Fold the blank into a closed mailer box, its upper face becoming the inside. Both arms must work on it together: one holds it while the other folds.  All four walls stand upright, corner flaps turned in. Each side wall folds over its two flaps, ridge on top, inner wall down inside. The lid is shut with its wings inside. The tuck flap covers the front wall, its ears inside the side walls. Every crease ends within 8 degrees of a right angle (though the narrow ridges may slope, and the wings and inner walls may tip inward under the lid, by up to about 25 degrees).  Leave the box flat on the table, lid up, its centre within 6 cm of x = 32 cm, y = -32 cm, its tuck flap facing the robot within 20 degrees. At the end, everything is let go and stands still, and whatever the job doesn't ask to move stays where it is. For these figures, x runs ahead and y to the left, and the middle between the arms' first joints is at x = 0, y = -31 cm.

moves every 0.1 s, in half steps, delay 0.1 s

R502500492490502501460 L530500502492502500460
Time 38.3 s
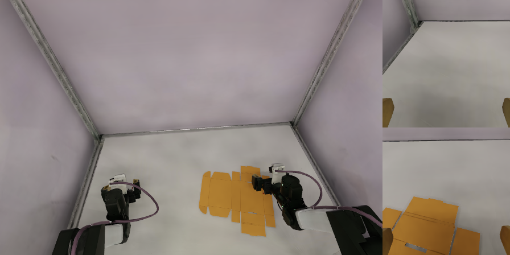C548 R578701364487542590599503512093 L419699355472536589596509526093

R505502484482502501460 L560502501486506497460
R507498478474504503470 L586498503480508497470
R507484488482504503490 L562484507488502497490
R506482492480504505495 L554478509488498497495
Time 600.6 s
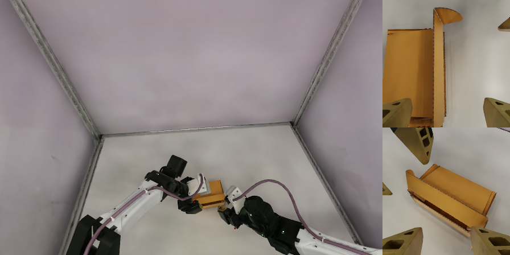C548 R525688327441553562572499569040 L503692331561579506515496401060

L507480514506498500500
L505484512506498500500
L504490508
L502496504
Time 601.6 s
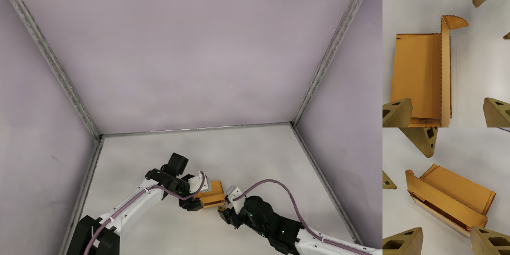C548 R525688327441553562572499569040 L504689333560580509516498401060

R503500490 L502516498500500500484
R505500486 L504526498500500500491
R505498484 L504534500
R505502484 L504544498
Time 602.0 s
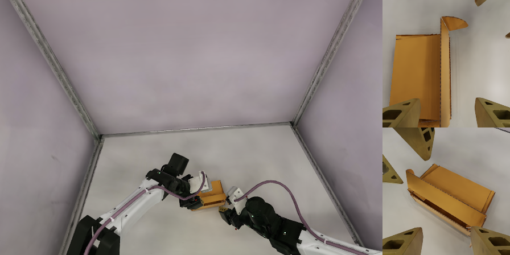C548 R526687326441552562572499569040 L505690333560579509516499401045

R505504480 L502548498
R505506478 L502548498
R505506480 L504544500
R505506486 L504544498
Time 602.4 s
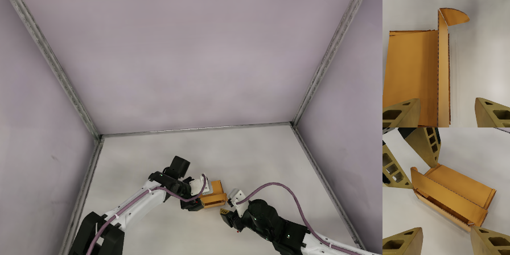C548 R526687324440551561571499570040 L505694333560580508516498401045

R504508492 L504544498
R504508496498506498500 L502536498502500498480
R502506496498506498500 L500526500502500498480
R500504496 L498518500502500500489
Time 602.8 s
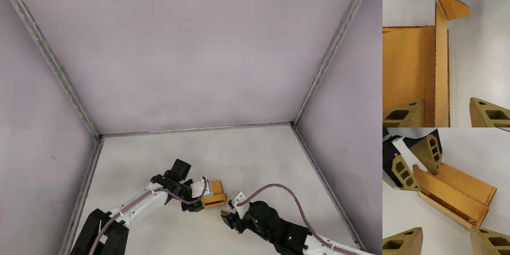C548 R527687323440552561571499570040 L506698333560580508516498401030

R500504498 L498516500
L498516498
L498516498
L498516496500500500485
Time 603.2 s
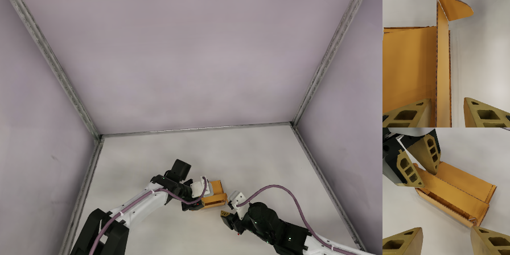C548 R527687323441552562572499569040 L506699333560579509516499401025

L498512496500500500485
L500506498500500500492
hold
hold
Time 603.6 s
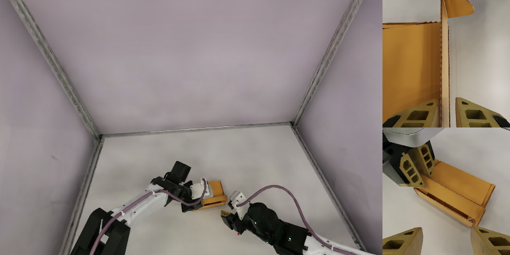C548 R527688323442552562573499569040 L506700333560580509516499401010

hold
L500500500500500500490
L500500500500500500490
hold
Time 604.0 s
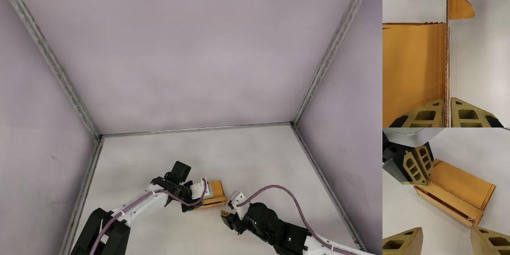C548 R527688323442552562573499569040 L506700333560579509516499401001

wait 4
R498496500
hold
hold
L498490502
L498478506
L498470508
L497460512
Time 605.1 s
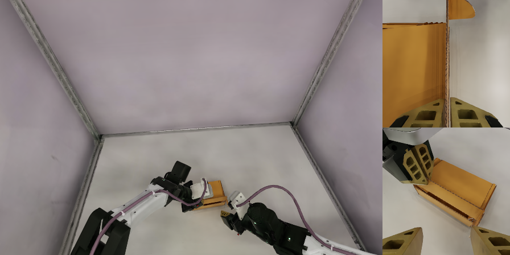C548 R527688323442553562573499569040 L506700333560580509516499401001

L497454518
L495452520
R500496500 L493454520
L493458518
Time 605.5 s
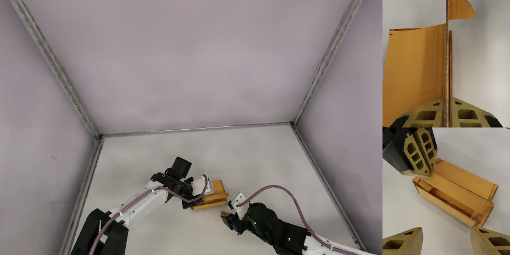C548 R527688323442553562573499569040 L507696334560579509516499401001

R498496500 L489460521
R498496500 L487462521
R498496500 L487464523
L487464523
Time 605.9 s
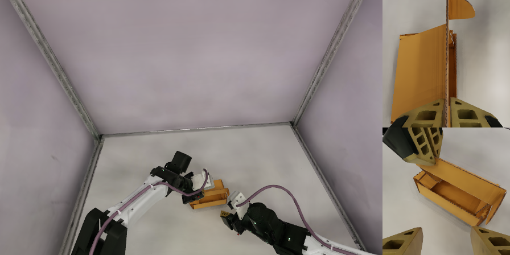C548 R527688323442553562573499569040 L507691338560580510517499401001

L489466523
L489466523
L489466523
L489466525
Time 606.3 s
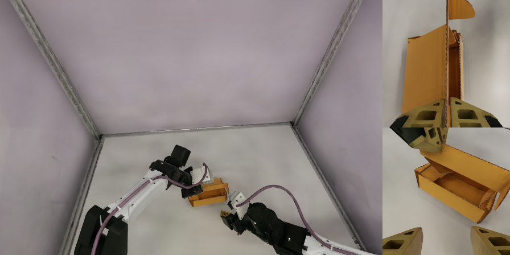C548 R527688322442553562573499569040 L506688342559580510517500401001

L489468525
L489468525
L489470523496504496500
L489470523496504496500
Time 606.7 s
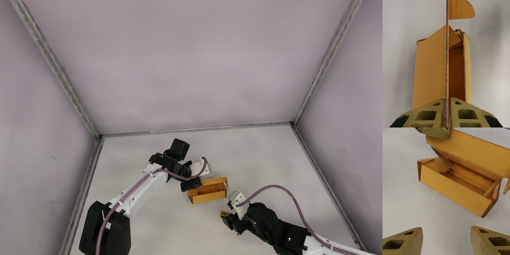C548 R527688322442553562573499569040 L505685346559580510517500402001

L489472525496504496500
L489472525498504496500
L489476525498504496500
L489476525498506496500
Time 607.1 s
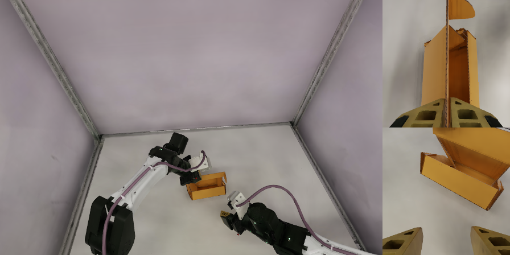C548 R527688322442553562573499569040 L504683351558581510518500402001

L489478525498506494500
L489478525498506494500
L489480525496504494500
L491482526498504496500
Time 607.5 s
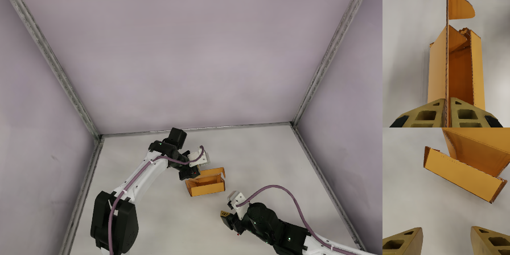C548 R527688322442553562573499569040 L503683356558581510518500402001

L491484524498504494500
L491486520498504494500
L489486517496504494500
L491488516496504496500
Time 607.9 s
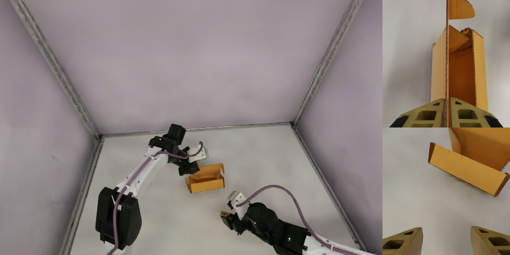C548 R527688322442553562573499569040 L503682361558581511518500402001

L491488514496504496500
L491490512496504496500
L489490509496504496500
L490490505498504496500
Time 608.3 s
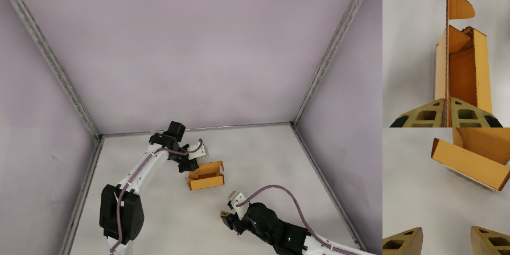C548 R527688322442553562573499569040 L503683364558581510518500402001

L492490500498504496500
L492490498498504496500
L492490498496504496500
L492490498496504496500
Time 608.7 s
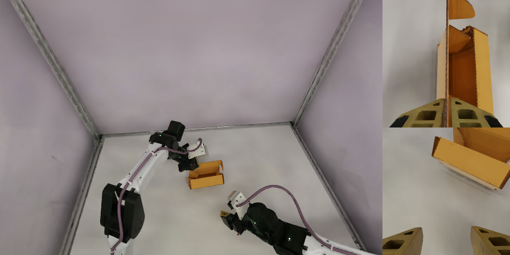C548 R527688322442553562573499569040 L502683364558581510517500401001

L494490498
L496492498
L500492498
L504494500
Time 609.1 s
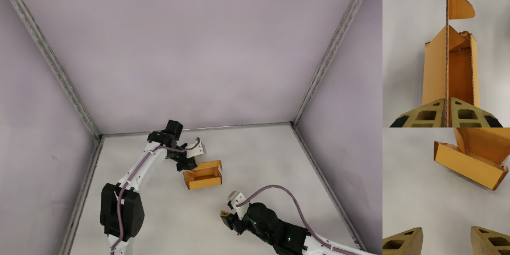C548 R527688322442553562573499569040 L501682364559580508516498401001

L502496500
hold
hold
hold
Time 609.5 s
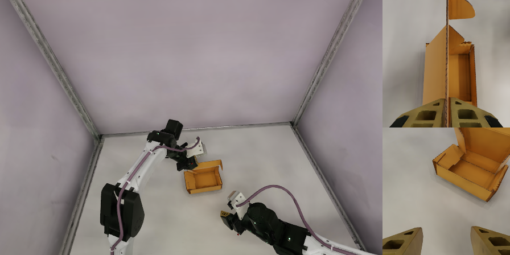C548 R527688322442553562573499569040 L502681364560579508515498401001

hold
hold
hold
hold
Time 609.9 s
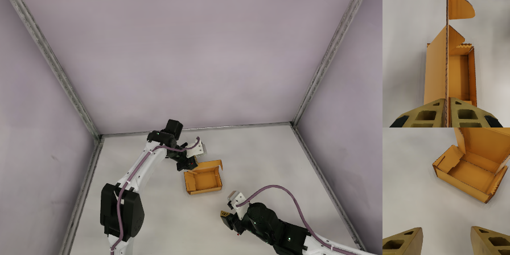C548 R527688322442553562573499569040 L502681364560579508515498401001

hold
hold
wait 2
R514504507500488502460 L501502490
R525508511502476506460 L503502480
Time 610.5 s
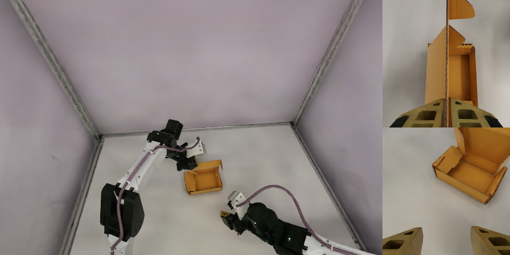C548 R527687322442553562572499569029 L502681364560579508515498401001

R535514516502466506482 L506500472
R536526508502456506500 L506486470506498500500
R524530495502448506500 L506466472512498499500
R519526491504442508500 L509450474516498499500
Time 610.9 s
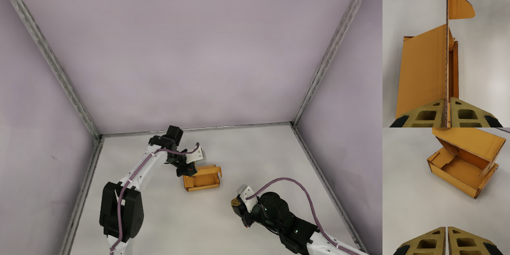C548 R535688328436551557567501574000 L501688360560580502515491402001

R515528489503440510500 L513448473516498499500
R515532489501440510500 L516456471514498499500
R508530492503440510500 L512462471512498501500
R502520498505438512500 L512466471512496501500
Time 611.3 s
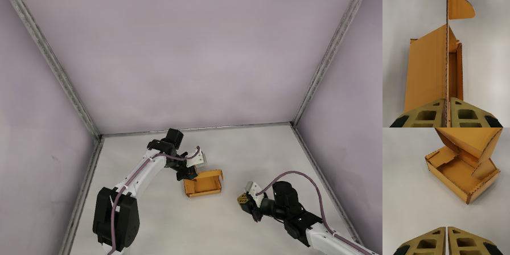C548 R540691331426549546554503584000 L501686355560580503515493401001

R491510510507440516500 L511464473514496501500
R487510513507442516500 L512464471514496501500
R486520505501444516500 L511462473514498499500
R486526501497446514500 L511464473512498499500
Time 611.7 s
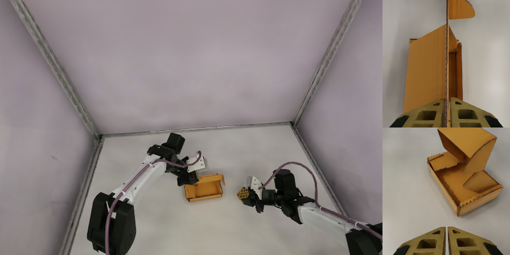C548 R540694337414545526530500596000 L502686349560580503515493401001

R490528499495448514500 L509468482512496499500
R492528494491454514500 L506472492512496499500
R497528484487462513500 L506472500512496501500
R501526476483468513500 L506474502512496501500
